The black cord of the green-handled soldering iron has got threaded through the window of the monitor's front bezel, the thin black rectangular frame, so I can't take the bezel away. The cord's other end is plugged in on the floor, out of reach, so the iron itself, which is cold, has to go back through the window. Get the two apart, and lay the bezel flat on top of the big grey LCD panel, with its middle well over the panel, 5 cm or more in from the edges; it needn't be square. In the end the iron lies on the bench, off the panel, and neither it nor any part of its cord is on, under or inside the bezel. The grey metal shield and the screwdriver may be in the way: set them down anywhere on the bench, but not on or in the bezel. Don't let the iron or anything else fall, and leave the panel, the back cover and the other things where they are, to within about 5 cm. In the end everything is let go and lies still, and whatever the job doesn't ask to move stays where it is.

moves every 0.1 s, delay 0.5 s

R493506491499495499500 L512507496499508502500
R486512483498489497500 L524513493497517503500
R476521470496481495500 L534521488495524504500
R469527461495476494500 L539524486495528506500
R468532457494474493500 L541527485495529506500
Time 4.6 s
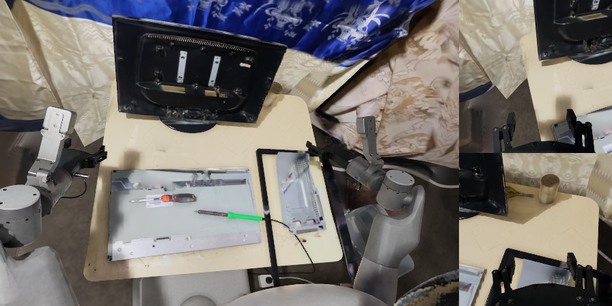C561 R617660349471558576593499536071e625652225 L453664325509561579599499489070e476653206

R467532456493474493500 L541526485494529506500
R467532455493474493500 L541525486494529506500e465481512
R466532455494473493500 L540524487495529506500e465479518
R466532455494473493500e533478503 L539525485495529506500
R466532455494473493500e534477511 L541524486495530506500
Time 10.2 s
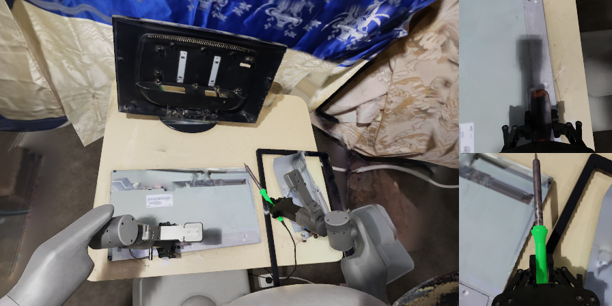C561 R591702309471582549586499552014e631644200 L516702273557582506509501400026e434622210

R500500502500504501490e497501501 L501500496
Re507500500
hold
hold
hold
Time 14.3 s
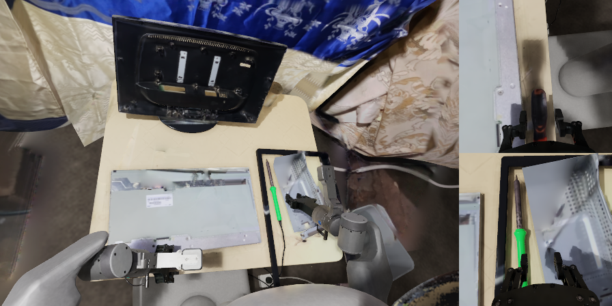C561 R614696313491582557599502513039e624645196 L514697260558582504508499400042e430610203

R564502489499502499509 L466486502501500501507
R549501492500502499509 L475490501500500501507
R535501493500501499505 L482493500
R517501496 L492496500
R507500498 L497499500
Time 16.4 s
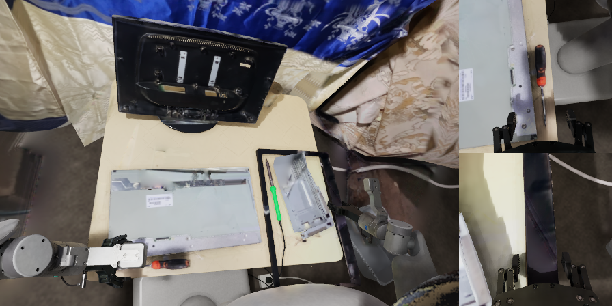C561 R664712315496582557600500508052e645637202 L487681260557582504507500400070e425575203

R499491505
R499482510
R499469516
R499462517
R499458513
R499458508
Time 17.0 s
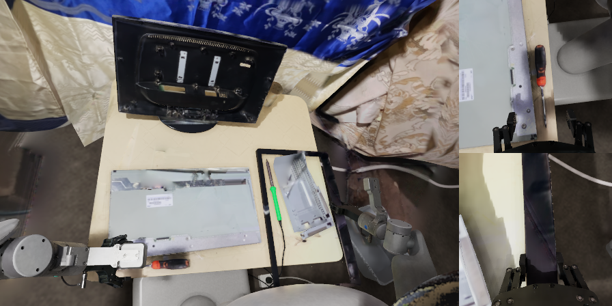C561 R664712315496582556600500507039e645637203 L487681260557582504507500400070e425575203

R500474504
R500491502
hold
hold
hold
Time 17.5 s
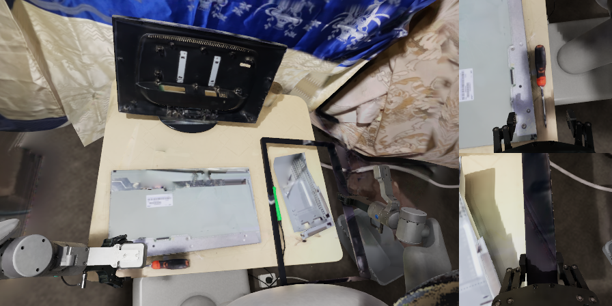C561 R663697320496583556600500507039e648636205 L487681260557582504507500400070e425575203

R486499503500496500490
R473499505500492500490
R454499509500486500490
R442499511501483500490
R434499513501481500490
R433499513501480500490
R433498514501480500490
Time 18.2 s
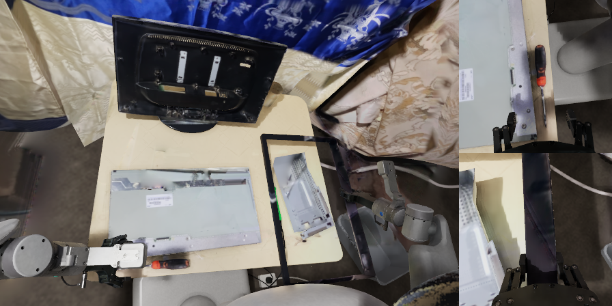C561 R660692321494582556599500511039e650635205 L487681260557582504507500400070e425575203

R433498514500480500490
R433498515500480500490
R434498516501480500490
R435499516501481500490
R435499516501481500490
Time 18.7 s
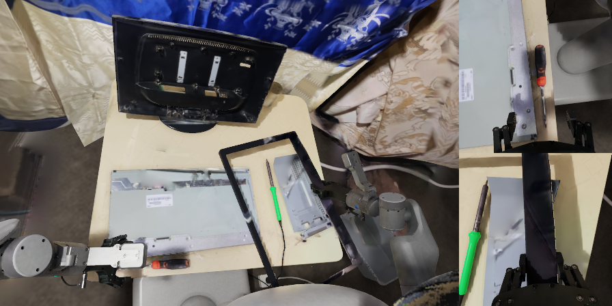C561 R630693325477582552591500541039e653634212 L487681260557582504507500400070e425575203

R433499517501481501490
R433498517501481501490
R433498517501481500490
R433498518501480500490
R433498518501480501490
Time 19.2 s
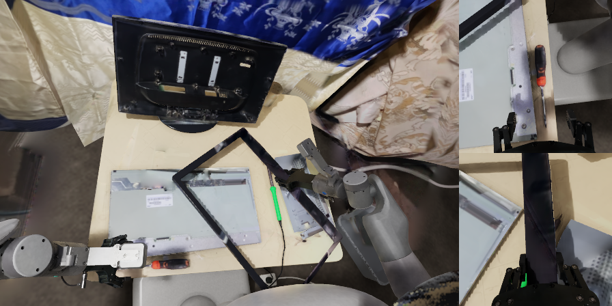C561 R596693330461583540572500569039e653636230 L487681260557582504507500400070e425575203

R434498519501481500490
R434498518501482500490
R434498518501481500490
R438501516501481500490
R442503516501482500490
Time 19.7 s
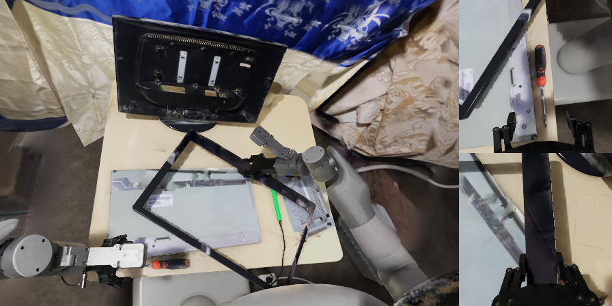C561 R562695336449582524544501590039e642638254 L487681260557582504507500400070e425575203

R460513511501489500490
R475521507501496500490
R490527503
R495524501
R499517501
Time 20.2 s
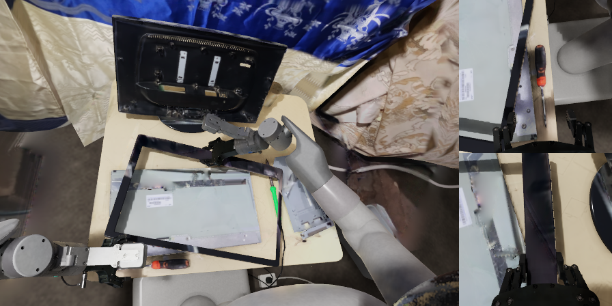C561 R533696342443582508514501599039e622634275 L487681260557582504507500400070e425575203

R499512500
R499507499500500500517
R499504499500500500517
R499501500500500500515
hold
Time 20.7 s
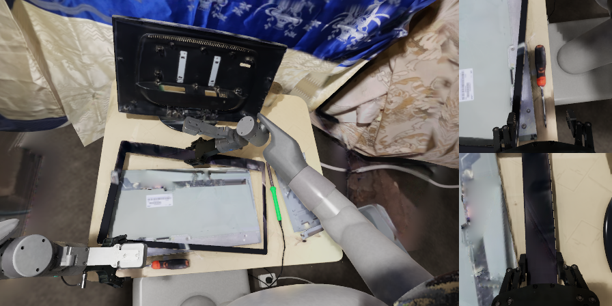C561 R521706344443582503504500600039e606632280 L487681260557582504507500400070e425575203

hold
hold
R500487500
R500474500
R513459499
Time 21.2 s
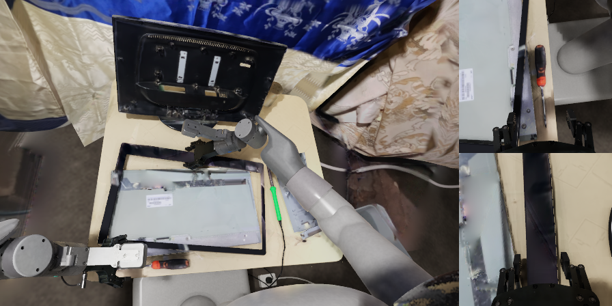C561 R521709344443582502504500600054e605632280 L487681260557582504507500400070e425575203

R525451497
R541458495
R549467492
R543479493
R530485495
R514493496
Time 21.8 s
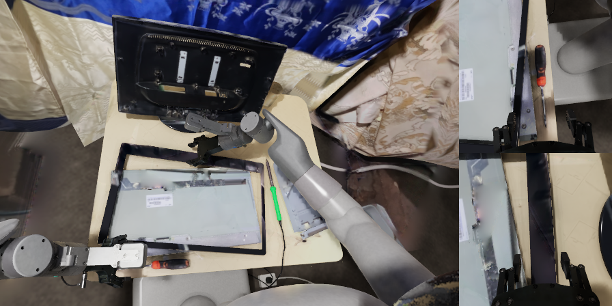C561 R524697343443582502504501600055e612632280 L487681260557582504507500400070e425575203

R506499499e507495501
Re503496502
R502500501
hold
hold
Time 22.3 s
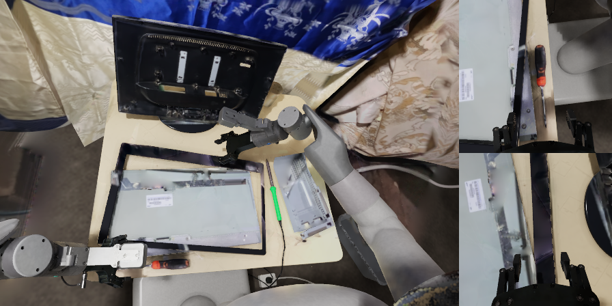C561 R541684341443582502504500600055e629629277 L487681260557582504507500400070e425575203

hold
hold
hold
hold
hold
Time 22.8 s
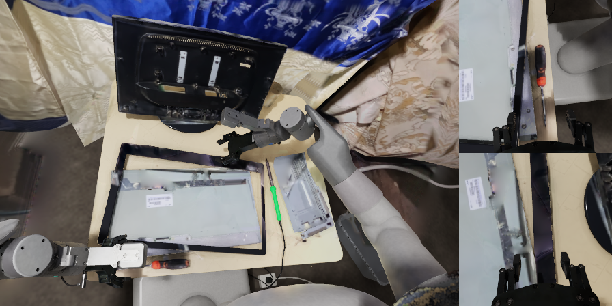C561 R542683341443582502504500600055e631628277 L487681260557582504507500400070e425575203

hold
hold
hold
hold
hold
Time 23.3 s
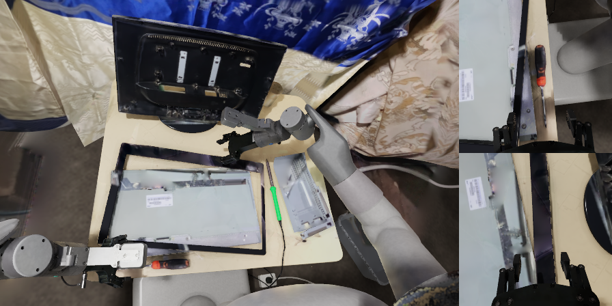C561 R542683341443582503504500600055e631628277 L487681260557582504507500400070e425575203

hold
hold
hold
hold
hold
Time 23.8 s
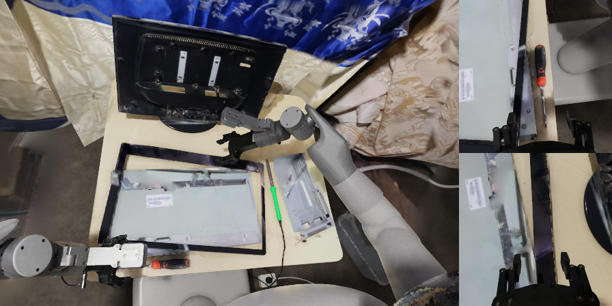C561 R542683341443582502504500600055e631628277 L487681260557582504507500400070e425575203

done
